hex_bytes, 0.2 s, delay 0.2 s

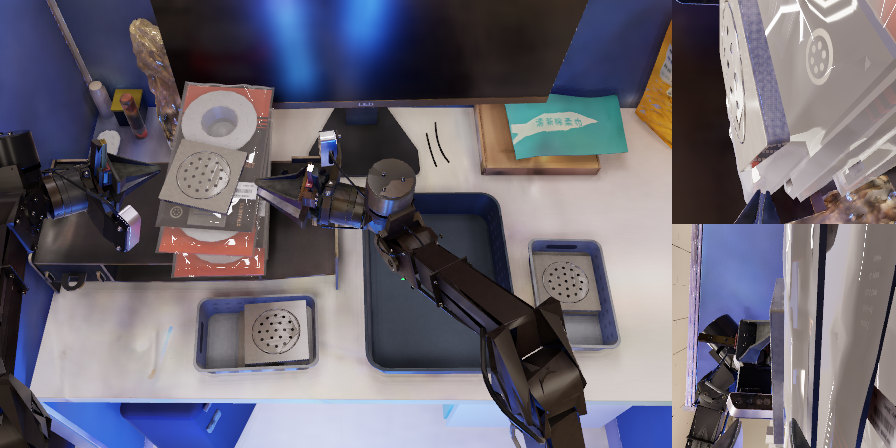R -104 752 505, -97 -3 23, 0 99 12, 23. L -266 750 537, 80 30 53, -30 95 -9, 3. Camera 1005, 0 86 51, 100 0 0

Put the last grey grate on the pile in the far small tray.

8107F67E88127E4806BA483A7E4831800800800FA5
